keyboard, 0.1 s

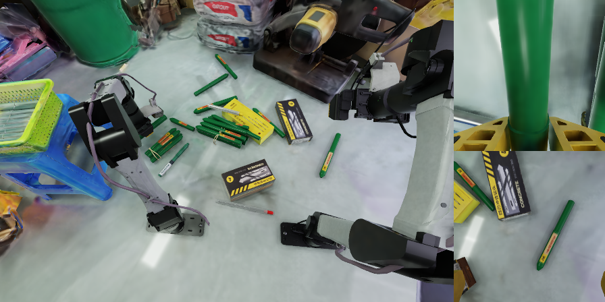R 309 402 314, 3 87 49, 100 1 -8, 94. L -367 654 443, 0 100 -1, 71 -1 -70, 24. Camera 712, -4 89 46, 100 5 0

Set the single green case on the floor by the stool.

L> a1 f7 x11
